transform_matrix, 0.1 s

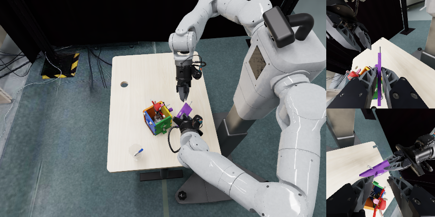R 294 -41 268, -1 62 -79, 45 70 55, 39. L 288 25 224, -8 -86 -51, -80 36 -48, 7. Camera 428 470 1071, -4 -50 -86, -100 9 0
right matrix: -0.893 0.449 -0.006 0.294 0.350 0.705 0.617 -0.041 0.281 0.549 -0.787 0.268; gripper: 0.039
left matrix: -0.589 -0.804 -0.080 0.288 -0.371 0.357 -0.857 0.025 0.718 -0.475 -0.508 0.224; gripper: 0.007

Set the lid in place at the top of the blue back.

right matrix: -0.893 0.449 -0.007 0.294 0.350 0.705 0.616 -0.041 0.282 0.548 -0.787 0.268
left matrix: -0.546 -0.833 -0.086 0.290 -0.359 0.326 -0.875 0.027 0.757 -0.447 -0.477 0.218; gripper: 0.000
